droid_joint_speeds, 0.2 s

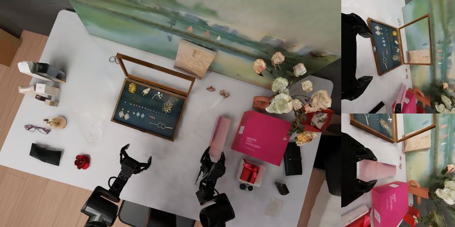R joints 24 -14 29 -121 -23 32 -40, 364 -99 132, 81 -3 -59, -4 -100 -1, 60. L joints 61 10 4 -142 5 28 -2, 251 232 165, 79 -10 -60, -15 -99 -3, 107. Camera 393 138 1171, 6 3 -100, 36 -93 0

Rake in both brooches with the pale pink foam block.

[-0.53, 0.11, -0.03, 0.16, -0.48, 0.47, -0.29, 0.81, 0.00, 0.00, 0.00, 0.00, 0.00, 0.00, 0.00, 0.00]
